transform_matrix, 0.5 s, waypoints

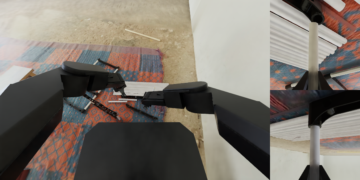R 553 -125 100, 66 -38 -65, 50 86 0, 11. L 613 165 110, 30 18 -94, -50 86 0, 12. Base. Camera 217 24 771, 49 0 -87, 0 -100 0
right matrix: -0.557 0.504 0.660 0.553 0.326 0.864 -0.384 -0.125 -0.764 0.002 -0.645 0.100; gripper: 0.011
left matrix: -0.810 -0.503 0.303 0.613 -0.471 0.865 0.175 0.165 -0.350 -0.001 -0.937 0.110; gripper: 0.012
base: 0.000 0.000 0.000

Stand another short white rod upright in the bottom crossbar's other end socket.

right matrix: -0.567 0.500 0.655 0.553 0.329 0.866 -0.376 -0.125 -0.755 0.002 -0.655 0.100; gripper: 0.000
left matrix: -0.821 -0.489 0.293 0.596 -0.455 0.872 0.182 0.162 -0.345 0.017 -0.939 0.112; gripper: 0.000
